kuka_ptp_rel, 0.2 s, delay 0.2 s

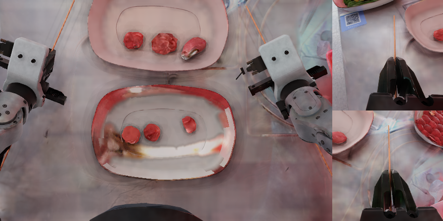R joints -86 -71 111 -9 91 -1 -19, 330 -175 51, 67 18 -72, 43 -89 17, 2. L joints -56 85 -79 -11 -84 -1 14, 327 203 56, 75 -23 -62, -34 -94 -6, 2. Camera 148 -1 851, 11 1 -99, 2 -100 0

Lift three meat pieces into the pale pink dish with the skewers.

R: PTP_REL {A1 3.60, A2 2.37, A3 -0.60, A4 2.12, A5 -0.04, A6 -4.93, A7 -0.45}
R: GRIP(0.0)
L: PTP_REL {A1 1.80, A2 -2.48, A3 -0.35, A4 1.47, A5 0.65, A6 -3.47, A7 2.04}
L: GRIP(0.0)
